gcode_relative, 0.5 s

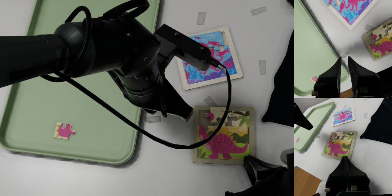R 155 -69 15, 66 46 -59, 29 -89 -36, 0. L 248 96 57, 4 -1 -100, -53 -85 -1, 15. Camera 1 0 709, 36 15 -92, 6 -99 -14

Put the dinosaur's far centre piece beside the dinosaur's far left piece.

T1 G91 G1 X-0.2 Y0.0 Z0.0
T2 G91 G1 X7.4 Y-59.6 Z-17.5 A1.6 B3.7 C-39.8 S14.8
